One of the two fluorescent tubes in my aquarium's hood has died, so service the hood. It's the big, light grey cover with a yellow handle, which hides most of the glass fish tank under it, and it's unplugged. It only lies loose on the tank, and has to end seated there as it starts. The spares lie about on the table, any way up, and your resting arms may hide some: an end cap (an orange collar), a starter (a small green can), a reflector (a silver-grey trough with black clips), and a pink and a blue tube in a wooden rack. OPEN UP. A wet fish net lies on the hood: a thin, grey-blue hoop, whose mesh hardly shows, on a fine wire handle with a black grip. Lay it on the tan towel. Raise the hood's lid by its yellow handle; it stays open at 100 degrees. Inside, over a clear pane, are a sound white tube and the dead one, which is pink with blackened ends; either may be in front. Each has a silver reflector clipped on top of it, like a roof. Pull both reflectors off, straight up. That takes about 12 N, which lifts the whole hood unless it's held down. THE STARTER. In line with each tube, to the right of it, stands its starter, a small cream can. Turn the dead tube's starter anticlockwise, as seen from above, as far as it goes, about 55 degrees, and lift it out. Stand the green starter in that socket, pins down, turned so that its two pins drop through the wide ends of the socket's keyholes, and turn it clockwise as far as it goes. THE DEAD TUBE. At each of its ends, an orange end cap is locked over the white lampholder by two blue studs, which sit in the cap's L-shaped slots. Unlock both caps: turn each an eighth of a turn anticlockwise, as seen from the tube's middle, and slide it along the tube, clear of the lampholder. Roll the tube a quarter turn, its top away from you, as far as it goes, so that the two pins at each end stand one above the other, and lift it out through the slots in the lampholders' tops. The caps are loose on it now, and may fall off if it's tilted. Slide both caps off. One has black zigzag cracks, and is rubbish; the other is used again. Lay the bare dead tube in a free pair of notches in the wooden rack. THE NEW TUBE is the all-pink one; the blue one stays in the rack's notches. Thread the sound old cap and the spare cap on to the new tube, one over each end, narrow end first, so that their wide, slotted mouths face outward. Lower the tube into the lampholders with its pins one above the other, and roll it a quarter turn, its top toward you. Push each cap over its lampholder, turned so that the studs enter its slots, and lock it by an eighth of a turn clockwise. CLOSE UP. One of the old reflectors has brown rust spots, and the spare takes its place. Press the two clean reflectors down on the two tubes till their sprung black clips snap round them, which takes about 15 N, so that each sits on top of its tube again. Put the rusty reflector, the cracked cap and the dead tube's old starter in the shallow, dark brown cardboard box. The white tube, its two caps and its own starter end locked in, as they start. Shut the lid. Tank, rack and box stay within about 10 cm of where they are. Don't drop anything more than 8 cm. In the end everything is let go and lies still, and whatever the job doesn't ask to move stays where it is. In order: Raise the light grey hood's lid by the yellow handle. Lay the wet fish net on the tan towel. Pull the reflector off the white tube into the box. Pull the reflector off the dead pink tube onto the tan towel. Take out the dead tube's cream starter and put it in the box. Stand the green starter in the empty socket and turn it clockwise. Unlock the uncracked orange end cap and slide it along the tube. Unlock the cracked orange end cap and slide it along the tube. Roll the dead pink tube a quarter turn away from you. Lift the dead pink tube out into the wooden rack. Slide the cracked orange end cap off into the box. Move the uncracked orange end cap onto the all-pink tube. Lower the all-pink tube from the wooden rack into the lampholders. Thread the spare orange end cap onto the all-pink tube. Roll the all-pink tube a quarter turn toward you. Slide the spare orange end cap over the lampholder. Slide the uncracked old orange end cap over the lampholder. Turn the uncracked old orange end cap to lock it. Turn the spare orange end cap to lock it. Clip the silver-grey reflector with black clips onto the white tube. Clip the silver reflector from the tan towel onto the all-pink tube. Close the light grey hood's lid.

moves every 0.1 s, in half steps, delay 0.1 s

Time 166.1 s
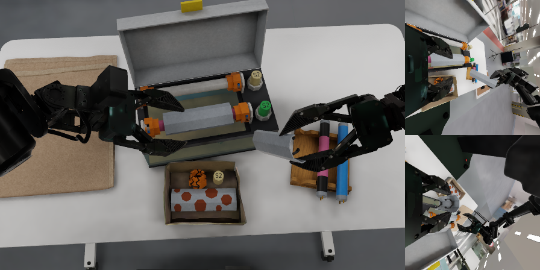C566 R530651308409539484464448577051e621605249 L492661322585551513509511401064e386607248

R430498493473508521490 L488498466510504471500
R430496493473510521490 L490496466510506469500e493532461
R432496493475510521490e482540502 L490498466510506469500e500538468
R437498492477508521490e480542499 L492500469508504473500
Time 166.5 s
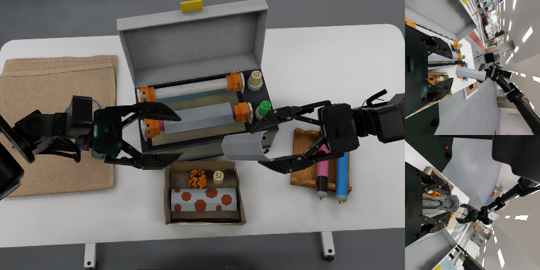C566 R517650308404523485477459588051e618610251 L491658316595530513508518402064e383612241

R446492497481506520490 L496502471505504476500
R458496496484504514490 L499500478505504480500
R476498499491504507490 L499502490504502488500
R480500495493502505490 L501500492503502490500
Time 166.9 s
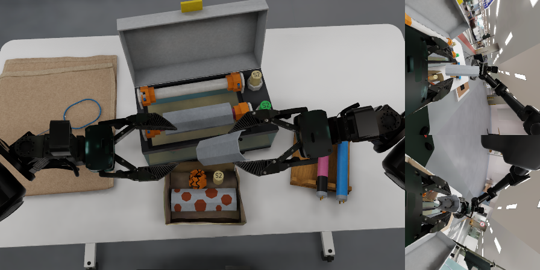C566 R508649307401511487485467593051e615616251 L490658312598516511508521403064e384617238

R478498497493502507490 L501496490503502490500
R476498497491502507490 L502500488501502490500
R480500497491502505490 L501500490501502492500
R482498498493502505490 L501500492503502492500
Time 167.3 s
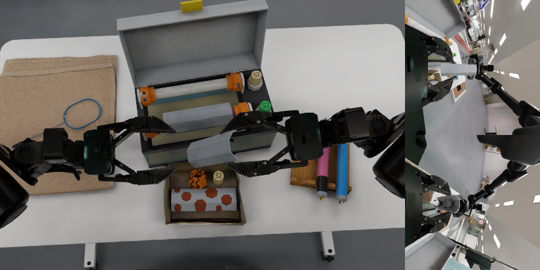C566 R504648308401506489488471595051e614618251 L490657310599510510507523403064e386619237

R482498498495502505490 L501498492503500492500
R484500496495502505490 L501500492501500492500
R486500496493502505490 L501498492501502492500
R490500497 L501500496
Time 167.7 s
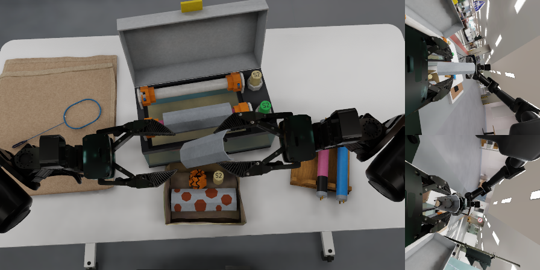C566 R502648307400503491490474596051e613619251 L490656308599504509508525403064e387621237

R494500497
hold
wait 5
L530502502500498500500
L560506504498496500500
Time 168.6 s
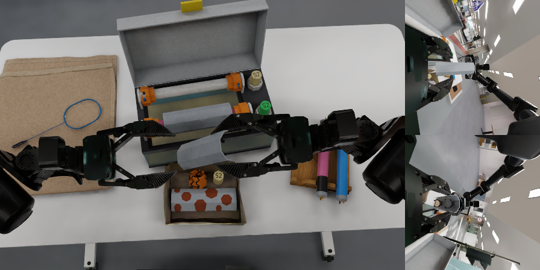C566 R501648307400502491490475596051e613619251 L491657309599504511509525404064e388623238

L559502498
L543498498
L536500503
L526498499
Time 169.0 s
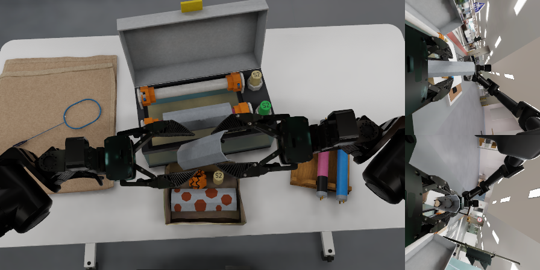C566 R501648307400502491490475596051e613619251 L501657309599504511510524403064e390625239

L514498498
L506500501500500500460
L504500501500500500460
L502500500500500500460
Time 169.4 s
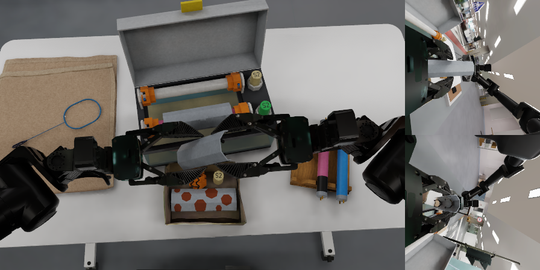C566 R501648307400502491491475596051e613619251 L502657309599503511510524403052e391625240

L502500500500500500460
L502500500500500500460
L502500500500500500460
R500500500500500500516
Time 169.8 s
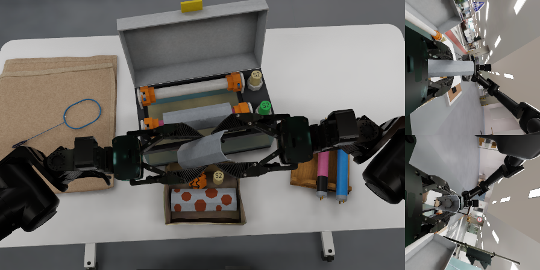C566 R501648307400502491491475596051e613619251 L502657309599503511510524403052e391626240

R500500500500500500516
R500500500500500500514
R502500500500500500507
hold
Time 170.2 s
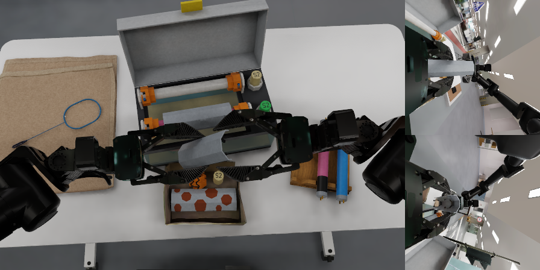C566 R501648307400502491490475596066e613619251 L503657309599503511510524403052e391626240

hold
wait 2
R529500506
R559498510500502500500
R576500518500506498500
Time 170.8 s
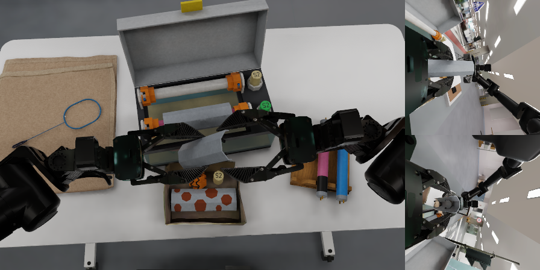C566 R506648307400502490490475596066e614618250 L503657309599503511510524403052e391625241

R549500513
R525494528494518497500 L496492518494498511490
R516488545490532497500 L491482535491496523490
R522488549489536494500 L490470547493496525490
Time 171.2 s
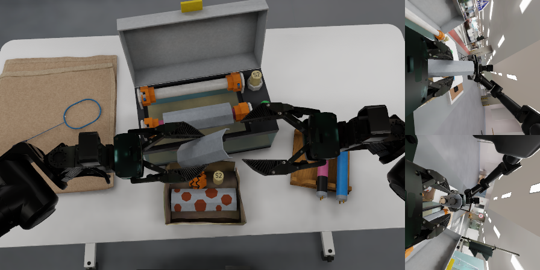C566 R514647314400503504503479598066e619614246 L502657312599512512509520402052e390622242

R518486547489534494500 L489472551493494525490
R516484547487536494500 L491480549493494525490
R516482547488536496500 L491482551493496525490
R514482546488534496500 L491486551493496525490
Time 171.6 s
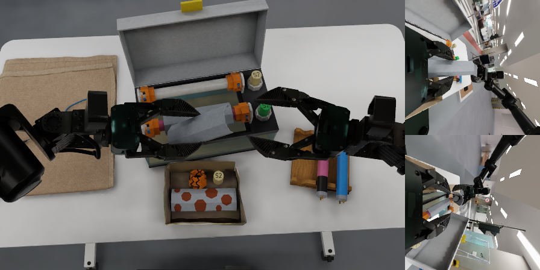C566 R518645324405509530529488595066e624608241 L499656322594533514510514401052e388614247

R514484548489536494500 L495484554493496525490
R516482549489536494500 L497486552493496525490e522484543
R514480546489534494500 L497488556493496525490e530486546
R514482546489534494500 L497490556493496525490
